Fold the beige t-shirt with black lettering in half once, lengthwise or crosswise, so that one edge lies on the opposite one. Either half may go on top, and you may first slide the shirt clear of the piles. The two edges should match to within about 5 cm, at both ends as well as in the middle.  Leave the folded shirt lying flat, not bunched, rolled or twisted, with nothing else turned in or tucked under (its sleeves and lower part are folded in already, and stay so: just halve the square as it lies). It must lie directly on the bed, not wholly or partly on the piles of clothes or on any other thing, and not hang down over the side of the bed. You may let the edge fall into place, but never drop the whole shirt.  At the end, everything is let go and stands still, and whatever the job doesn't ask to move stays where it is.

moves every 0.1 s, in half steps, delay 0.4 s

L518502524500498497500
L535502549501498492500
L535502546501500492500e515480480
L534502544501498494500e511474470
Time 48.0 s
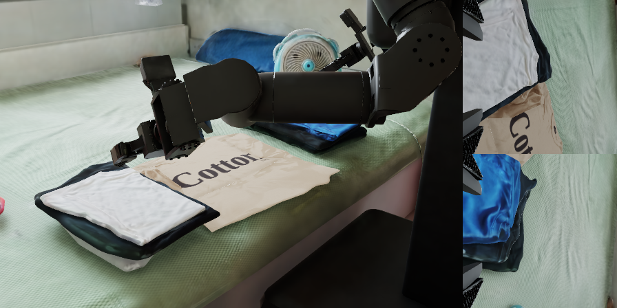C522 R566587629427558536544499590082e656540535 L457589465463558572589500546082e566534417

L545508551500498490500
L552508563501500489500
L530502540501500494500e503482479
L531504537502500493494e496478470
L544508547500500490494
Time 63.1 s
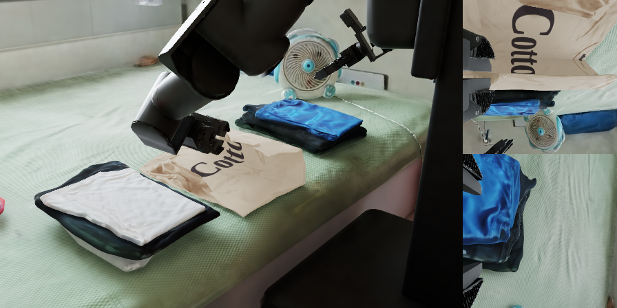C522 R566587629427558536544499590082e656540535 L490604523531540586530410531009e504523418

L480520483
L488518489
L491520492
L491520492
L495514494
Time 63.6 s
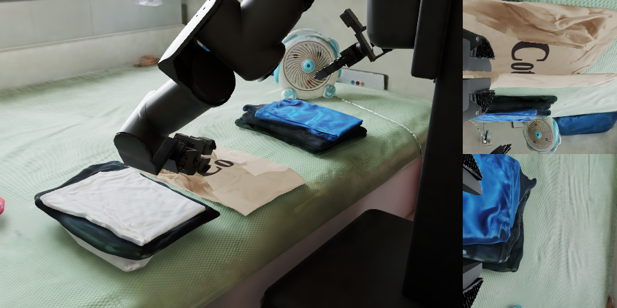C522 R566587629427558536544499590082e656540535 L484610517531539587529409531008e503525422

L496510495
L495510497
L495510497
L495510497
L495510497
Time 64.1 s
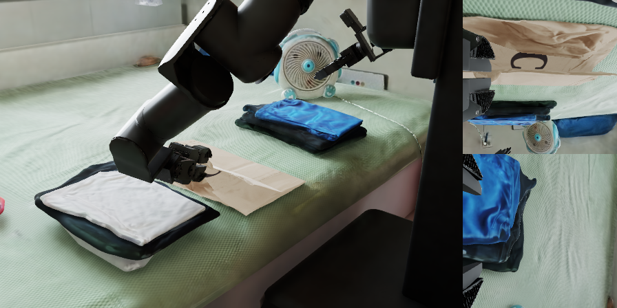C522 R566587629427558536544499590082e656540535 L482614515531539587529409531008e503527425

L497506497
hold
hold
hold
hold
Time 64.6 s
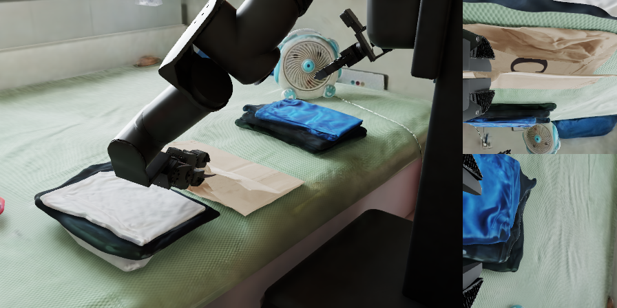C522 R566587629427558536544499590082e656540535 L481616514531539587529409531008e502528426

L500502500500500500517
L500502500500500500517
L500500500500500500514
L501500502500502500506
hold
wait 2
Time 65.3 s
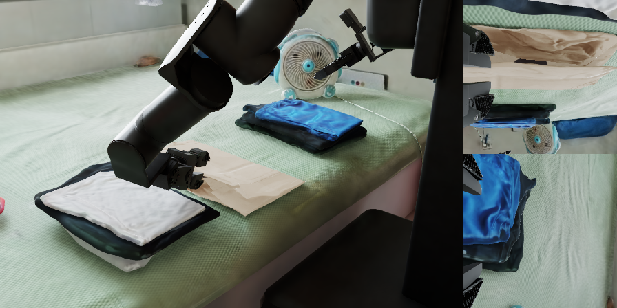C522 R566587629427558536544499590082e656540535 L481616514531539587529409531022e502528427

hold
L498492491500500500505
L493484482500500500505
L485462463497498503510
L479444453495500507508
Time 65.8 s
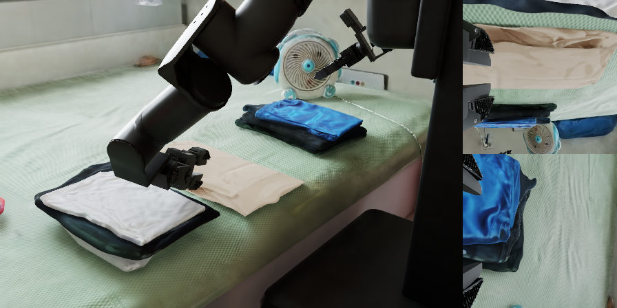C522 R566587629427558536544499590082e656540535 L481616514532539586529409530023e502527425

L479420447491500510512
L482404453487500513509
L489396465484502516512
L494398477483502517508
L504440489489502509506e479408478
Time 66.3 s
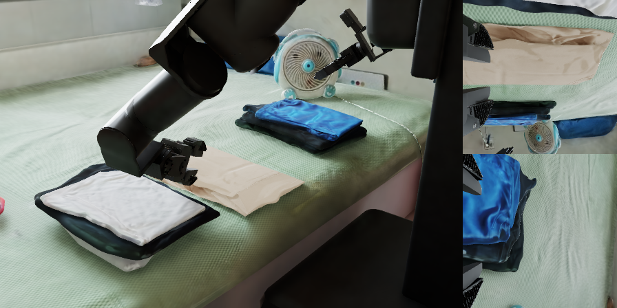C522 R566587629427558536544499590082e656540535 L478602505529545584533412535036e499513415

L512488493496504501500e501482494
L509504495
hold
hold
hold
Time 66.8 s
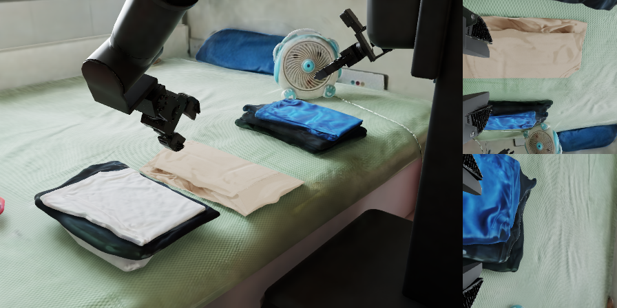C522 R566587629427558536544499590082e656540535 L477587501526554580540419542046e495492405

hold
hold
hold
hold
hold
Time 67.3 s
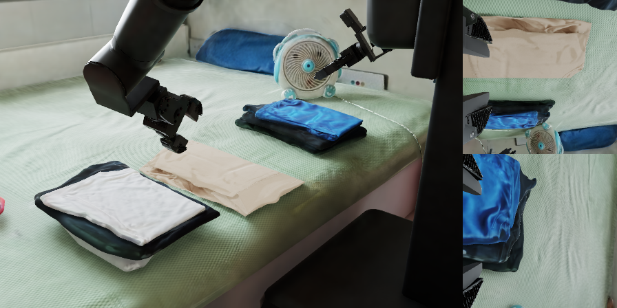C522 R566587629427558536544499590082e656540535 L476587501526554580541419542046e496492405

hold
hold
hold
hold
hold
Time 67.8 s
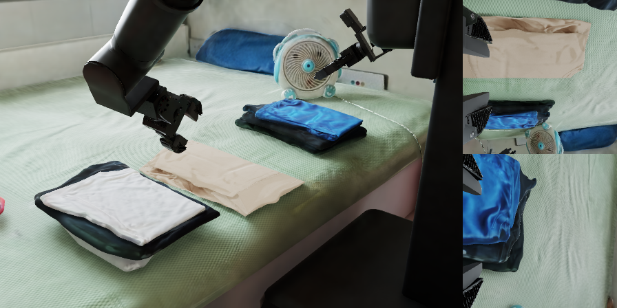C522 R566587629427558536544499590082e656540535 L476587501526554580541419542046e496492405

hold
